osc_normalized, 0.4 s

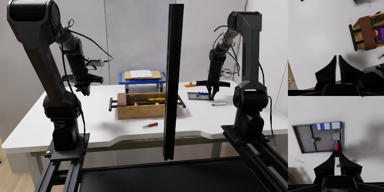R 354 -334 26, 9 -2 -100, -25 -97 0, 10. L 227 271 131, 33 -9 -94, -25 -97 0, 7. Camera -617 126 475, 91 -10 -40, -11 -99 0

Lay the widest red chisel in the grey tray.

[0.031, -0.008, -0.001, 0.000, 0.000, 0.000, 1.00, 0.000, 0.000, 0.000, 0.000, 0.000, 0.000, 0.88]
